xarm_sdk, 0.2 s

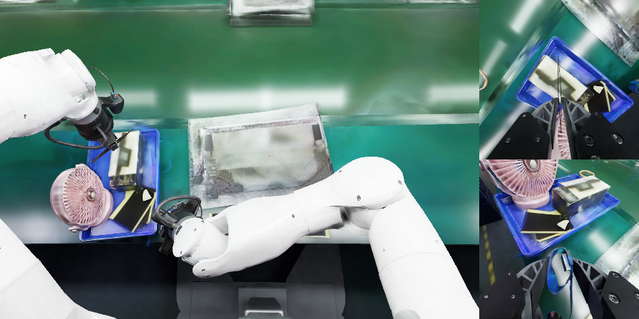R 262 239 55, 37 53 -76, 86 -50 7, 35. L 434 390 146, -6 6 -100, -74 -68 0, 6. Camera 125 11 832, 35 6 -93, 1 -100 -6
right.set_servo_cartesian([261.9, 238.5, 55.1, 174.7, -39.9, 63.0])
right.set_gripper_position(374)
left.set_servo_cartesian([434.2, 390.2, 146.4, 179.8, 5.0, -47.4])
left.set_gripper_position(63)

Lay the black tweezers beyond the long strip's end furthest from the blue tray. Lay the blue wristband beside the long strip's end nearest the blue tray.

right.set_servo_cartesian([262.1, 238.6, 48.3, 174.6, -39.8, 63.1])
right.set_gripper_position(300)
left.set_servo_cartesian([434.1, 390.0, 146.4, 179.8, 5.0, -47.4])
left.set_gripper_position(0)
